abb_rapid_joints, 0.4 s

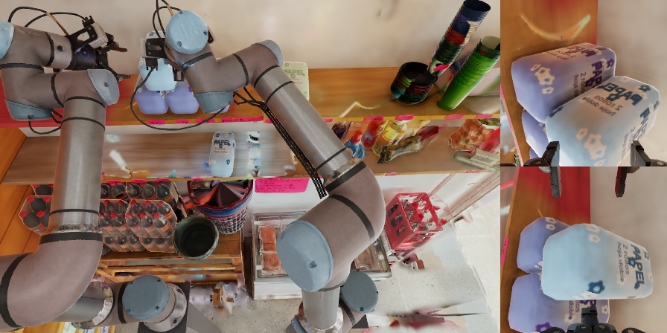R joints 125 -74 57 -120 -97 115, 560 205 600, 67 31 -67, 71 -1 70, 0. L joints 96 -96 82 -119 -122 95, 559 352 600, 62 -47 -62, 71 0 71, 68. Camera -160 0 1096, 57 0 -82, -2 -100 -1
T_ROB_R: MoveAbsJ [125.2,-74.3,56.9,-120.3,-97.0,115.0], vmax, fine, tool0;
T_ROB_R: g_MoveTo 0.0;
T_ROB_L: MoveAbsJ [96.0,-95.9,82.1,-119.0,-121.7,95.4], vmax, fine, tool0;
T_ROB_L: g_MoveTo 67.9;

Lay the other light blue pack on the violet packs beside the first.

T_ROB_R: MoveAbsJ [125.7,-76.5,63.6,-125.5,-97.6,114.3], vmax, fine, tool0;
T_ROB_L: MoveAbsJ [95.6,-98.5,88.2,-123.9,-120.9,94.8], vmax, fine, tool0;
T_ROB_L: g_MoveTo 61.5;
